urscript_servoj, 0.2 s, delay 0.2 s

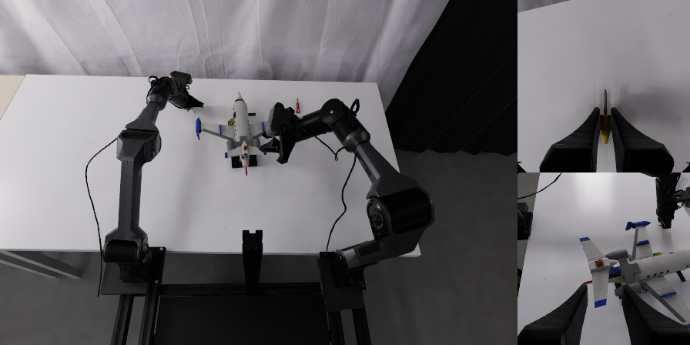R joints 10 86 -69 47 61 -83, 285 -56 255, 14 71 -69, 99 -15 5, 38. L joints -5 150 -131 -13 47 20, 617 241 26, 46 -15 -87, -28 -96 1, 12. Camera -191 -29 918, 49 -1 -87, 2 -100 2
servoj([0.1809, 1.5094, -1.1966, 0.8245, 1.0597, -1.4454]) # right
rq_move(158) # right
servoj([-0.0834, 2.6238, -2.2809, -0.2185, 0.8227, 0.3407]) # left
rq_move(225) # left

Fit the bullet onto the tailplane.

servoj([0.0824, 1.3972, -1.0631, 0.8460, 0.9423, -1.6030]) # right
rq_move(154) # right
servoj([-0.1364, 2.4912, -2.2799, -0.1764, 0.8462, 0.2208]) # left
rq_move(255) # left
